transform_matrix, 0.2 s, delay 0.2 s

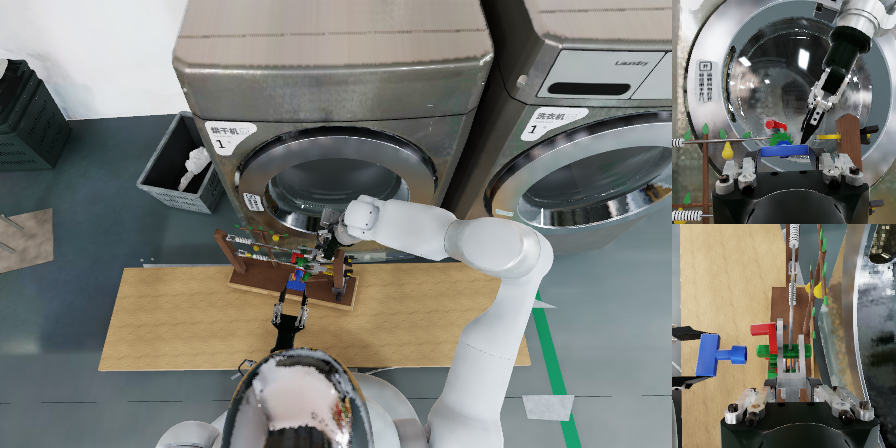R 509 31 427, 8 46 -88, 98 -19 -1, 30. L 415 86 416, 96 -20 21, -21 -98 1, 52. Camera 41 -41 1491, 47 1 -88, -3 -100 -2
right matrix: 0.172 0.982 0.085 0.509 0.865 -0.191 0.464 0.031 0.472 -0.007 -0.882 0.427; gripper: 0.030
left matrix: -0.201 -0.207 0.957 0.415 0.056 -0.978 -0.200 0.086 0.978 0.013 0.208 0.416; gripper: 0.052

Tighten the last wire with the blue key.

right matrix: 0.172 0.981 0.085 0.510 0.865 -0.191 0.464 0.031 0.471 -0.006 -0.882 0.427; gripper: 0.000
left matrix: -0.221 -0.189 0.957 0.417 0.061 -0.982 -0.180 0.086 0.973 0.018 0.228 0.419; gripper: 0.011
